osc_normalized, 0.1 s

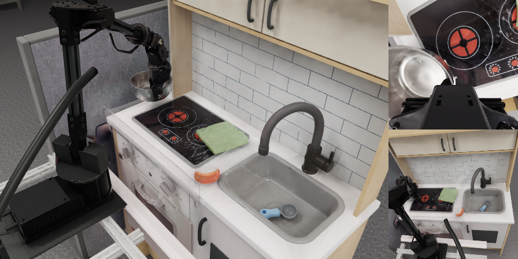R 283 157 144, 4 11 -99, -37 -92 -12, 6. Camera -184 -579 658, 51 63 -59, 78 -63 0

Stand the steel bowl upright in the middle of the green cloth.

[-0.002, -0.013, -0.004, 0.000, 0.000, 0.000, 1.00]
